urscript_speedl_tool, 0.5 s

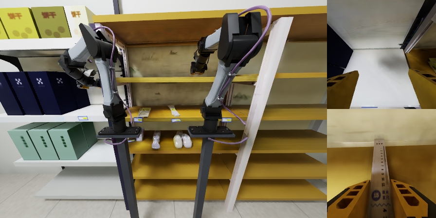R 243 -28 782, 2 54 84, 100 1 -2, 35. L -505 55 724, 1 56 83, 100 -1 0, 93. Camera 264, -1 31 95, 100 2 0

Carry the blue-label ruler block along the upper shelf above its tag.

speedl(in_tool([0.000, 0.000, 0.000, 0.00, -0.01, 0.00]), a=5) # right
rq_move(255) # right
speedl(in_tool([0.000, 0.000, 0.000, 0.00, 0.00, 0.00]), a=5) # left
rq_move(0) # left
